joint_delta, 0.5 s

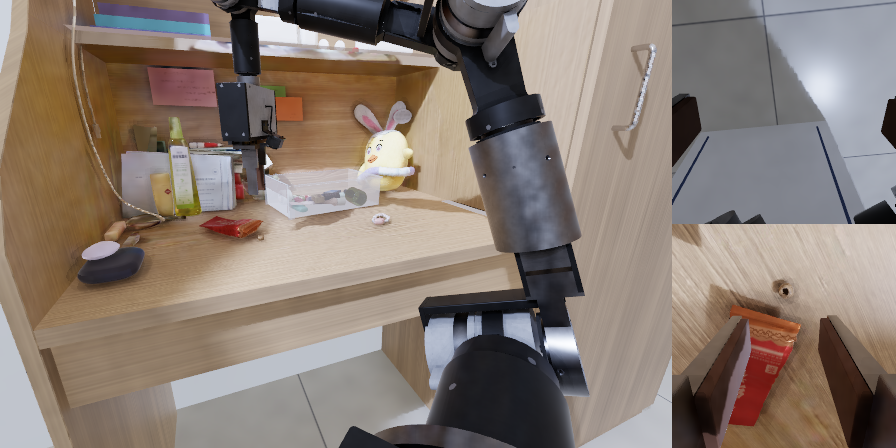R joints 69 84 -66 -58 -14 -104 -4, 496 -470 106, 0 0 -100, -37 93 0, 29. L joints -5 101 -61 -111 -132 142 -12, 328 266 -100, 0 6 -100, -71 70 4, 74. Torso joints 68. Base. Head -62 17. Camera 92 -40 215, 46 -83 -31, -87 -49 -1

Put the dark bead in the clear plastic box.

R507502479444514554565498 B500500500 E501500
